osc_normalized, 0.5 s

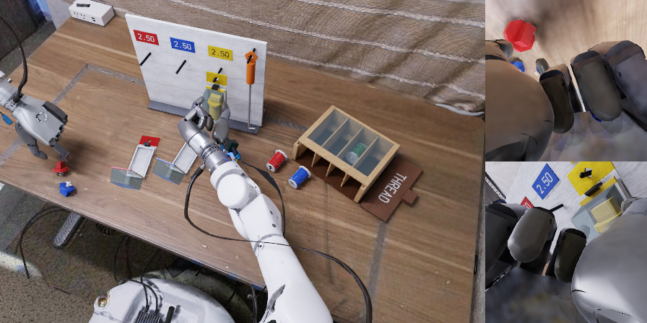R 683 -38 165, 100 3 8, 3 -100 -4, 47, tips -17 -139 238, -16 -194 238, 4 -138 136, 28 -137 128, 37 -151 114. L 446 326 67, -5 13 -99, 32 -94 -14, 31, tips -55 148 221, -53 186 222, -24 140 125, -1 144 121, 16 150 113. Camera 84 -330 901, 52 18 -84, 33 -94 0

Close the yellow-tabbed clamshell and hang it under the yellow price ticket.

[0.084, 0.003, -0.022, 0.007, -0.047, -0.010, 0.29, 0.000, 0.000, 0.000, 0.000, 0.000, 0.000, 0.000, 0.000, 0.000, 0.000, 0.000, 0.000, 0.000, 0.000, 0.000, 0.000, 0.000, 0.000, 0.000, 0.000, 0.000, 0.36, 0.000, 0.000, 0.000, 0.000, 0.000, 0.000, 0.000, 0.000, 0.000, 0.000, 0.000, 0.000, 0.000, 0.000, 0.000]
